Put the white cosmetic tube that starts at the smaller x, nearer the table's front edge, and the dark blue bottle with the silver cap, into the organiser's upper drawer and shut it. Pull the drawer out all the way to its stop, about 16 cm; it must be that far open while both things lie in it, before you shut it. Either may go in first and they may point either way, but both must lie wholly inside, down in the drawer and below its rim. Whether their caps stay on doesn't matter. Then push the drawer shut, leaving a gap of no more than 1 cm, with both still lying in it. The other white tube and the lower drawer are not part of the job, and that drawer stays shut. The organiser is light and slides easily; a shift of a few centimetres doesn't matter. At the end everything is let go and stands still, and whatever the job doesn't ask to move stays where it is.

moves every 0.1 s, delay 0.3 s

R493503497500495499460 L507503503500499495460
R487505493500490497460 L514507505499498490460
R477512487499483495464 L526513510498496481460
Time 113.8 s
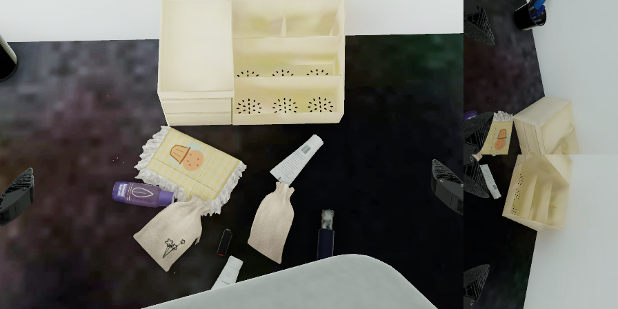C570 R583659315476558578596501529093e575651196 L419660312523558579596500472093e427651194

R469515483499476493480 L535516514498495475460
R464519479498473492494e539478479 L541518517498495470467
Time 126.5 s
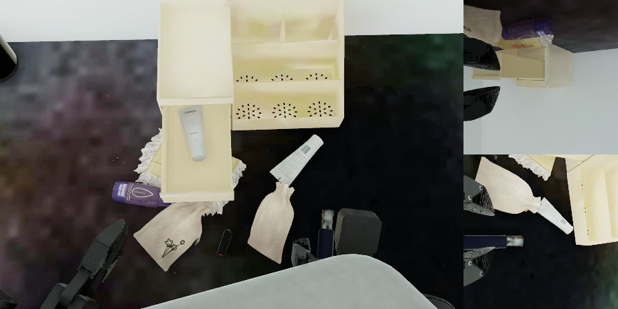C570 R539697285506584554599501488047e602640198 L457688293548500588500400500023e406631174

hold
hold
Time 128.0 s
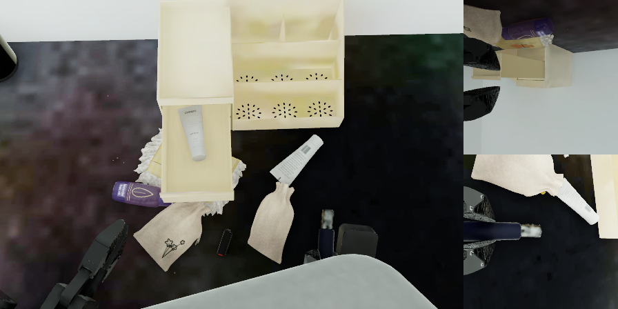C570 R543715284507585553599500488027e600640193 L457688293548500588500400500023e406631174

R500492500
R500483500502500500490
R500466502504500500490
R500456501505500499490
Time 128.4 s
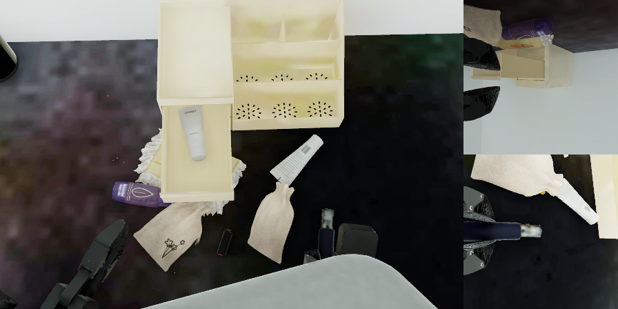C570 R543715284507585553599500488028e600640193 L457688293548500588500400500023e406631174

R495453504506500500490e497499493
R491457504505500500490e489505493
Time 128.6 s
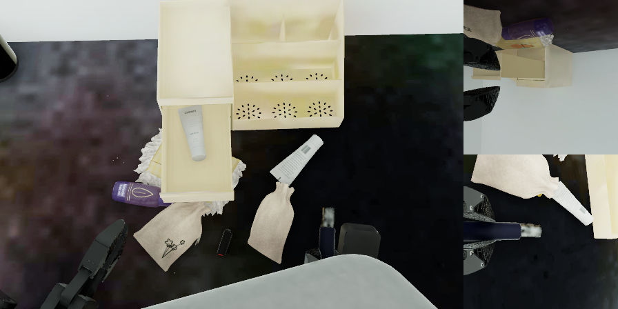C570 R543710284507584554599500488028e601639193 L457688293548500588500400500023e406631174

R492468505504500500490
R493478506503500501490
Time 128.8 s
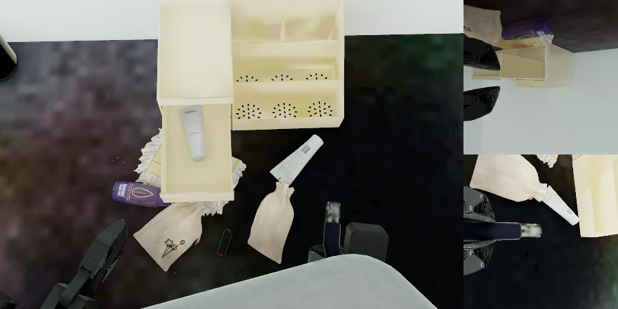C570 R543701284508582557599499488028e602638192 L457688293548500588500400500023e406631174

R496489504
R498495502e495503498
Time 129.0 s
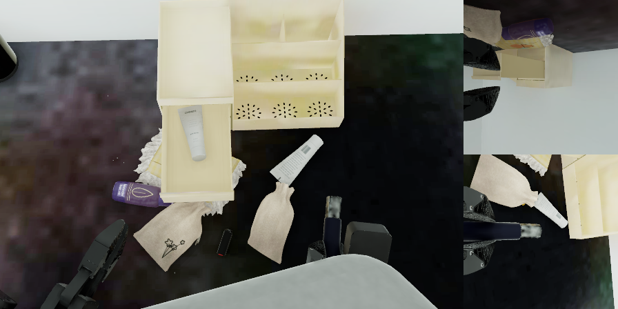C570 R541693285508580560599499488028e600639191 L457688293548500588500400500023e406631174

hold
hold
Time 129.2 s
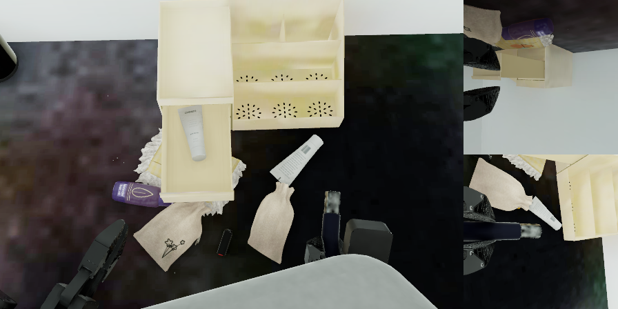C570 R540690286508579561599500488028e599639191 L457688293548500588500400500023e406631174

hold
hold
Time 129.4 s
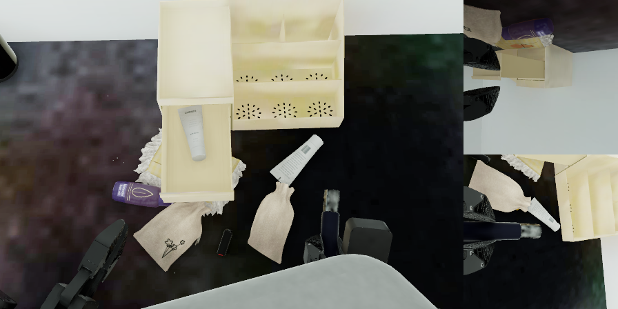C570 R540689286507579561599500488028e598640191 L457688293548500588500400500023e406631174

R493497508500498501490
R486496515500497503490
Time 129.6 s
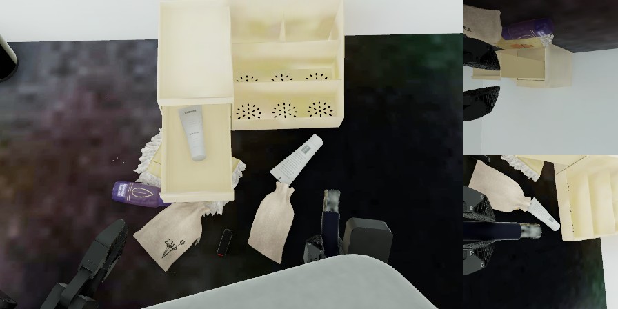C570 R540689286507579561599500488028e598640191 L457688293548500588500400500023e406631174

R475491529501496505490
R466489537501493507490e471524532
R459485546502492508490e466524540
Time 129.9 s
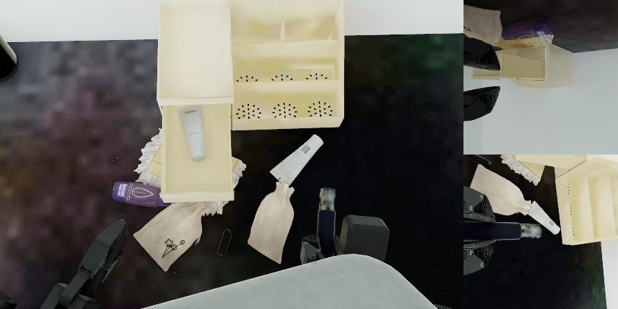C570 R538688288505579561599502490028e597642193 L457688293548500588500400500023e406631174

R458485549502493509490
R455485547502492509490
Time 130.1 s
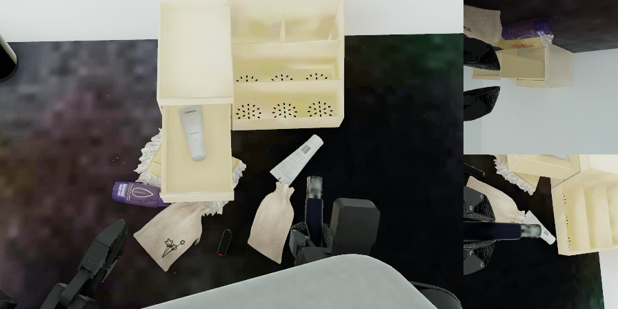C570 R532687293499580561600506494028e593646199 L457688293548500588500400500023e406631174

R451487542502491509490
R444492533497490507490
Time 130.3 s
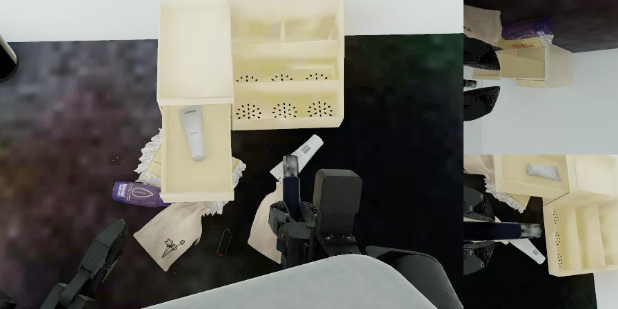C570 R523684302490579561599512500028e586650207 L457688293548500588500400500023e406631174

R439497523492488505490
R438499517492487505490
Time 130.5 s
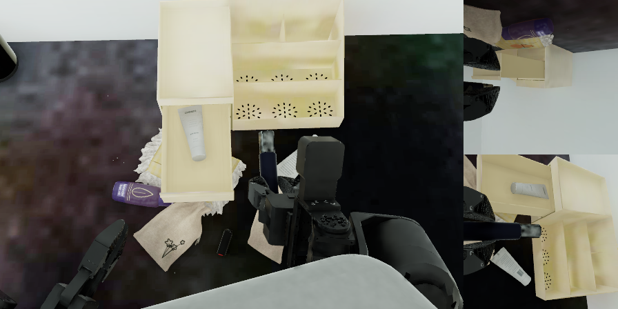C570 R513682311481577561598519507028e580652218 L457688293548500588500400500023e406631174

R441502513492488504490e479487552
R458515505494492503490e495490533
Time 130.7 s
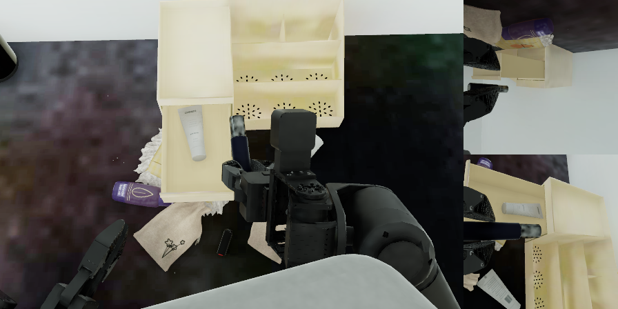C570 R501681317473578556596524514028e574653228 L457688293548500588500400500023e406631174

R477527500498496500490
R491535494
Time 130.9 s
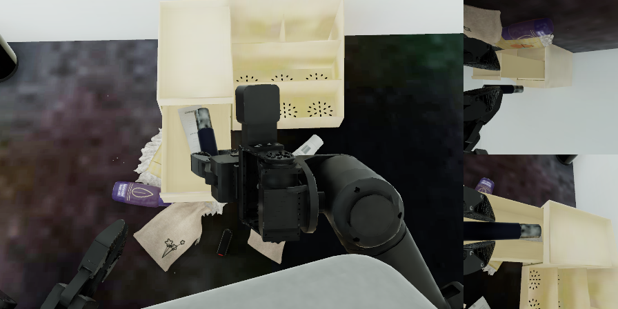C570 R489681320465580548594528520028e568652238 L457688293548500588500400500023e406631174

R495532492e512500498
R499526493e515498500
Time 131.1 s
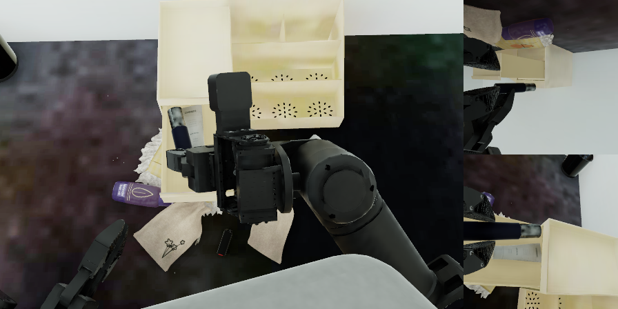C570 R481684321461581544592531524028e566650244 L457688293548500588500400500023e406631174

R501521495
R500510498500500500514
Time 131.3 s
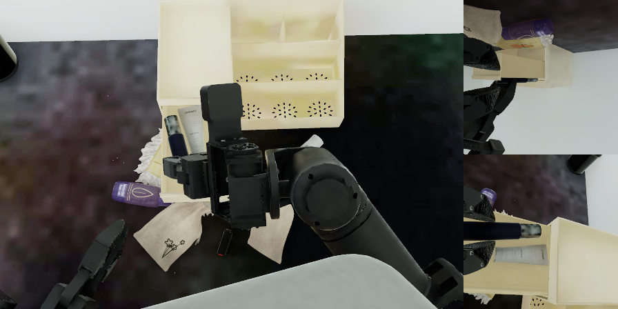C570 R479691320461581544592531524028e567650243 L457688293548500588500400500023e406631174

R500504498500500500507
R500501499500500500505
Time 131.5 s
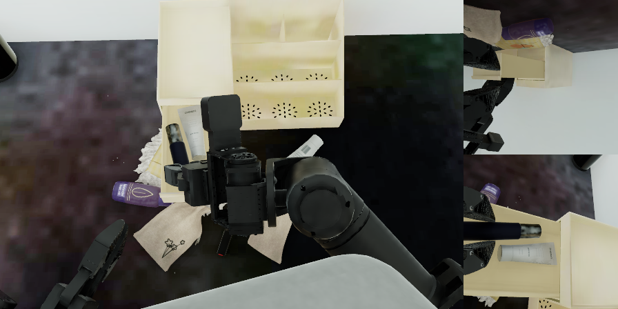C570 R479696319462582543592530524028e570650243 L457688293548500588500400500023e406631174

hold
hold
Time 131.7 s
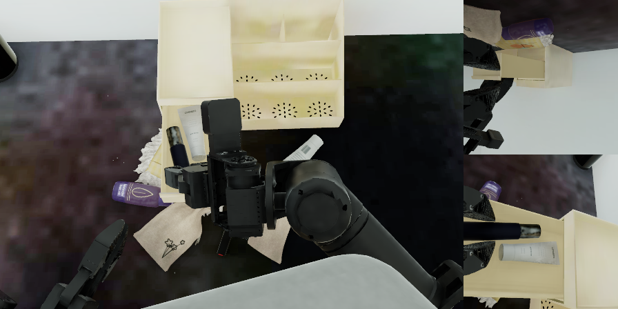C570 R479697319462581543592530524031e570650243 L457688293548500588500400500023e406631174

hold
hold
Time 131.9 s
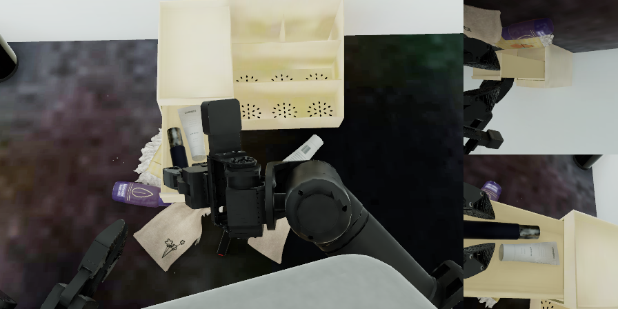C570 R479697319461581543592530525034e570650243 L457688293548500588500400500023e406631174

hold
hold
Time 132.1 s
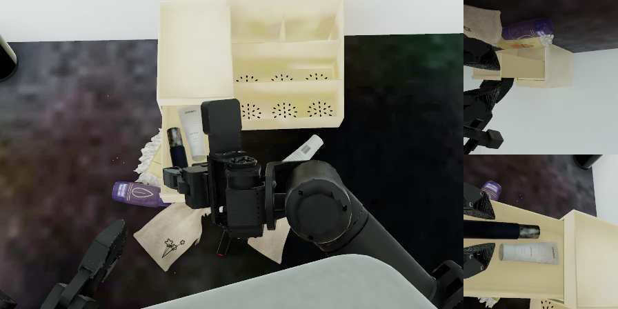C570 R479698319462581543592530524034e571650243 L457688293548500588500400500023e406631174

hold
R503489499502501501500
R507477498504501501500
R512464497506502502500
R516456497508503502500
R535465497510505500500e532497483 L511500501
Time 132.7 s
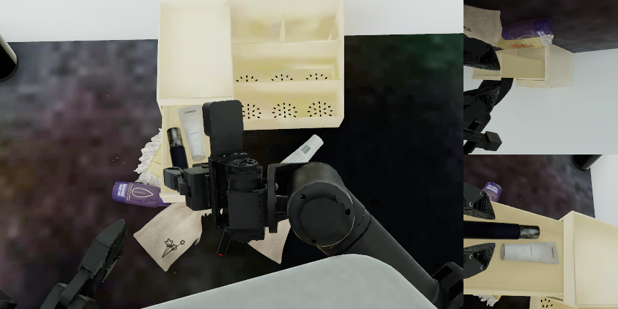C570 R480695318461580545592530524034e572650242 L457688293548500588500400500023e406631174

R552476498510506498500e542494476 L522500502
R565485498510507495500 L541498503
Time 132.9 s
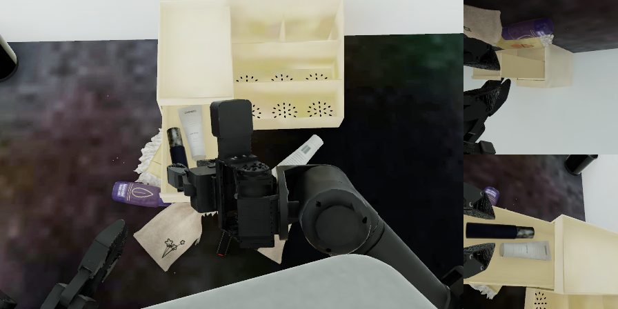C570 R483687317461578549592530524034e575650240 L457688293548500588500400500023e406631174

R568485499510509496500 L554498505
R565488498509508496500 L558497509
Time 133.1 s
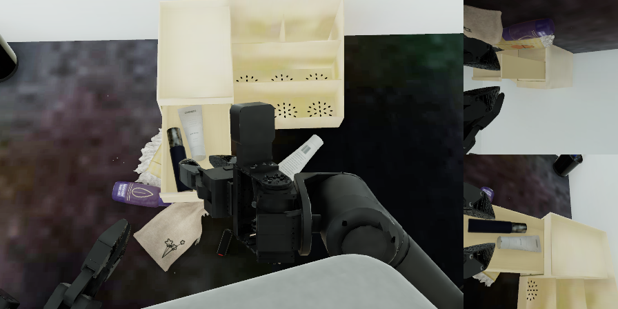C570 R491680317463574556593529523034e582650236 L459689293548501588501400500023e408632174

R561489497509507496500 L554496514e538521504
R544492498507505497500e526484469 L538496515e528516506
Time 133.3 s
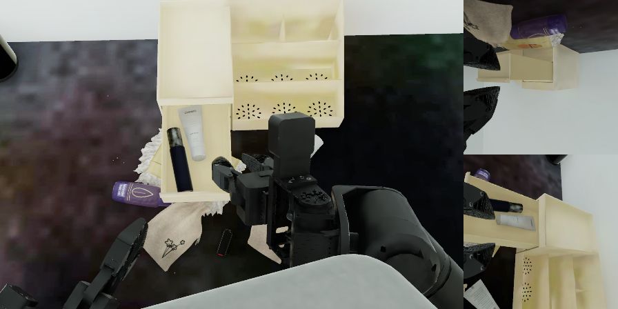C570 R504677317469570564595524520034e591647229 L468689294548501588501400501023e412635174

R529496497504503498500e514490477 L524498513
R515498499 L510501507
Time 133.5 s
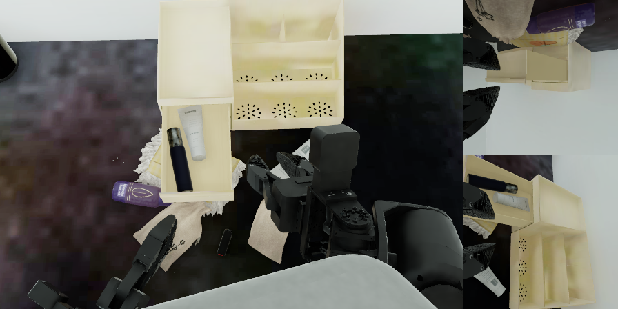C570 R518674316475567570597520516034e600643222 L480689296548501588501400500023e419638174

R506499500 L504500502
hold
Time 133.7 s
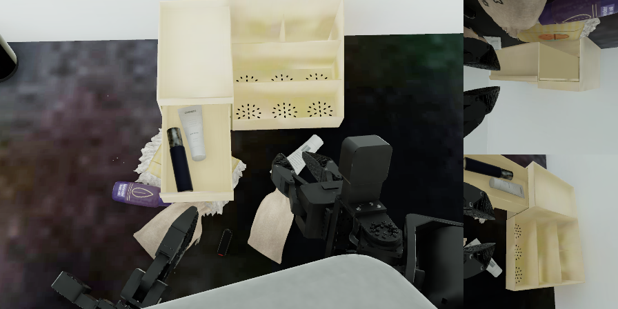C570 R525672316478564574597518514034e605640216 L487688299548500588500400500023e424641175

hold
hold
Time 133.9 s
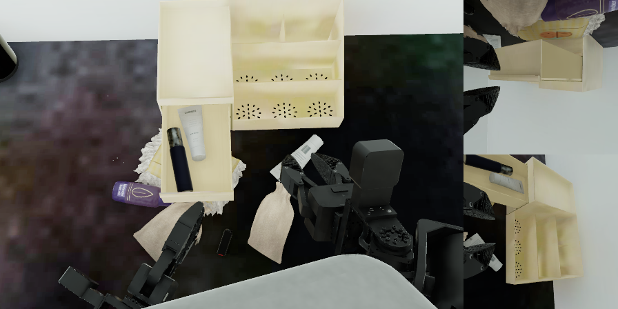C570 R528672316479563574598517513034e607639214 L488688300548500588500400500023e425642176

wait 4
L499500508
L499500516
L498499528
L497500536
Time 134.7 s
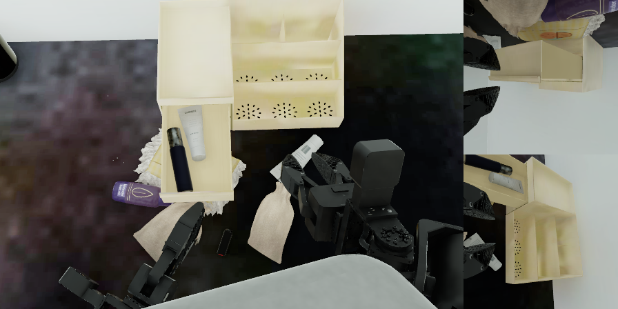C570 R528672316479563575598517513034e607639214 L488688301548500588500400500023e425643177

L496498547
L495498553
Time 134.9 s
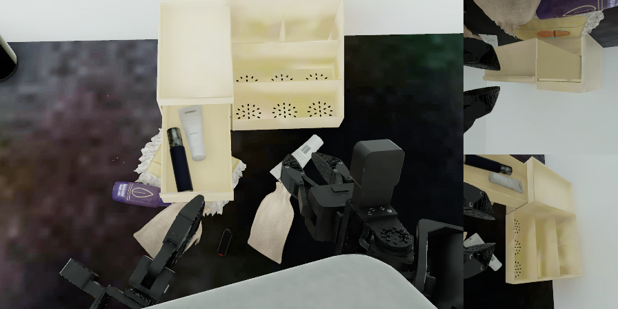C570 R528672316479563575598517513034e607639214 L489688305548501587500400501023e426644180

L495497556
L495497557
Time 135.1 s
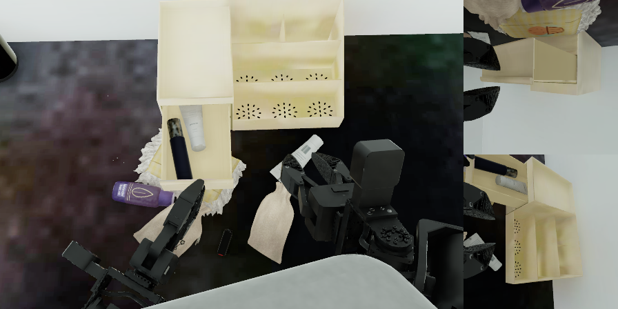C570 R528672316479563575598517513034e607639214 L488689312549501587500400501023e426647185

L496497549e499508543
L496498540e497504537
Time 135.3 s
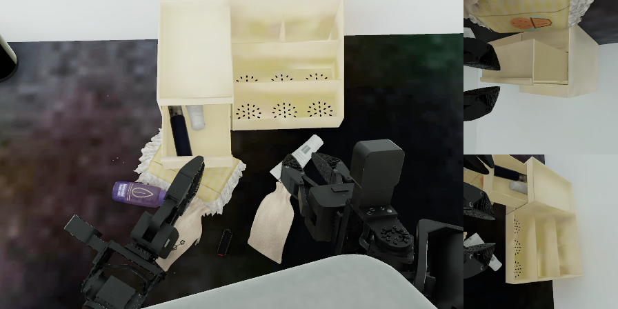C570 R528672316479563575598517513034e607639214 L488689323549501587500400501023e427651194

L499500526
L499500518
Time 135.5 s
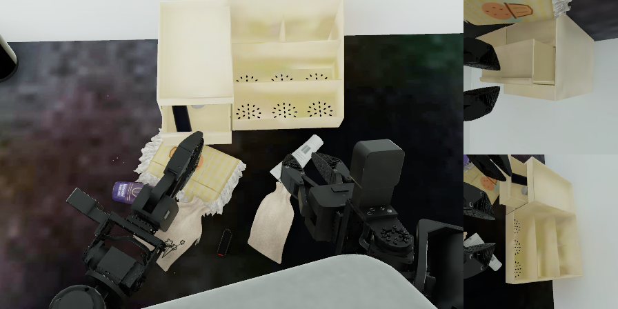C570 R528672316479563575598517513034e607639214 L487688334548500588500400501023e428653202

L499500509
L500500503
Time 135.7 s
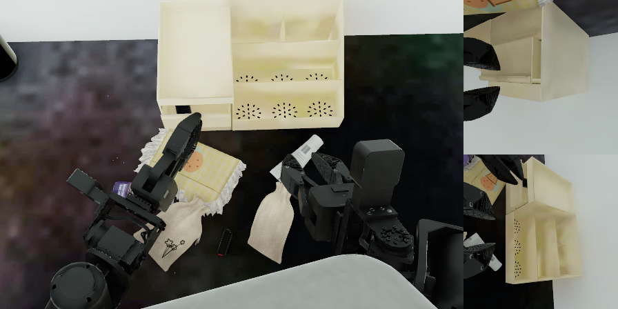C570 R528672316479563575598517513034e607639214 L487688341548500588500400500023e428654209

hold
hold
